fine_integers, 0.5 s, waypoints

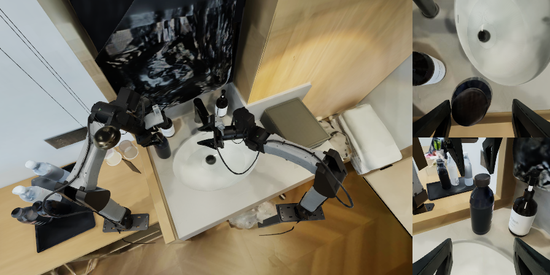R 279 44 176, 6 97 -22, 100 -6 -1, 60. L 282 215 192, 11 -48 -87, -94 -32 6, 59. Camera -102 46 889, 46 -3 -89, -6 -100 0
27919,4435,17639,-14255,-13349,-11268,5985,28247,21488,19243,22415,-15779,5380,5930

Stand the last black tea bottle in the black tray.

27925,4442,17671,-14258,-13344,-11268,5992,29400,21929,16119,22332,-16952,5287,5992
